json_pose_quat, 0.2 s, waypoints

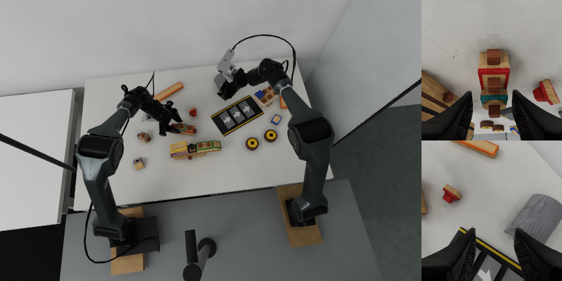R 478 -92 120, 27 46 -85, 84 -55 -2, 48. L 371 106 53, -12 -48 -87, 97 -23 -1, 49. Camera -46 -5 908, 37 -2 -93, -9 -100 -2
{"right": {"position": [0.478, -0.092, 0.120], "rotation": [0.142, -0.846, -0.455, -0.238], "gripper": 0.048}, "left": {"position": [0.371, 0.106, 0.053], "rotation": [0.156, 0.757, 0.600, -0.204], "gripper": 0.049}}

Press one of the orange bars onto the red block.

{"right": {"rotation": [0.142, -0.845, -0.457, -0.240]}, "left": {"position": [0.371, 0.097, 0.030], "rotation": [0.164, 0.756, 0.601, -0.200]}}
